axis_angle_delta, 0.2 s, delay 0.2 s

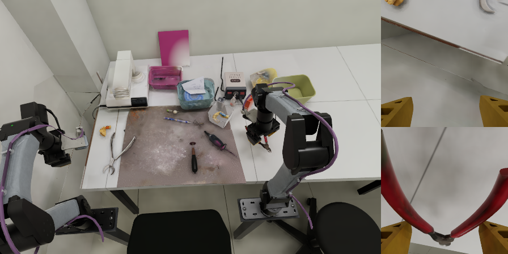R 258 -347 77, -7 -14 -99, 45 -89 9, 57. L 207 383 162, 24 6 -97, -93 -28 -25, 55. Camera -184 -47 891, 53 -2 -85, -6 -100 -2

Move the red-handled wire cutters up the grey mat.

right position: -1.8 12.3 2.4; rotation: -0.10 0.06 0.99 46.3; gripper: 3.5
left position: 0.0 0.0 0.0; rotation: -0.44 -0.51 -0.74 0.1; gripper: 5.5
